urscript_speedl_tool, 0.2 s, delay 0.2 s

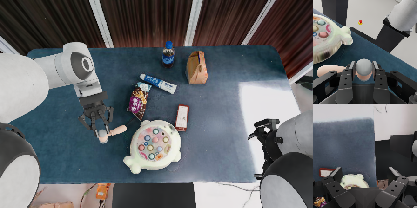R 246 457 61, -1 100 0, -7 0 -100, 85. L -223 660 186, 20 63 -75, -85 -27 -45, 31. Camera 767, -1 91 42, 100 1 0

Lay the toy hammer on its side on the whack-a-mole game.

speedl(in_tool([0.000, 0.000, 0.000, 0.00, 0.00, 0.00]), a=5) # right
rq_move(0) # right
speedl(in_tool([-0.002, 0.000, 0.001, 0.00, 0.00, 0.00]), a=5) # left
rq_move(255) # left
